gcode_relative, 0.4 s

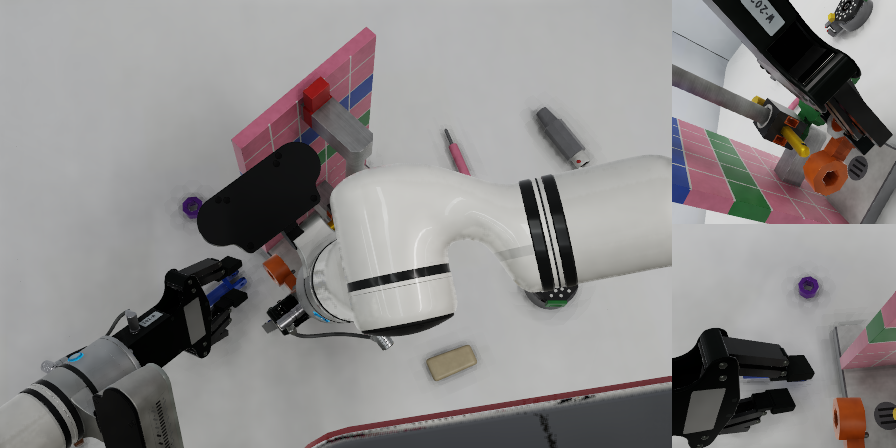R 307 50 105, 24 15 -96, 51 -86 0, 26. L 336 122 85, 56 -67 -48, -64 1 -77, 30. Camera 100 55 831, 35 -6 -93, -16 -99 0

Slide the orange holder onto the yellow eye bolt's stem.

T1 G91 G1 X2.0 Y-2.1 Z-0.1 A0.0 B0.0 C-0.1 S0.0
T2 G91 G1 X2.4 Y-0.3 Z-4.6 A-0.4 B-0.3 C0.2 S30.8
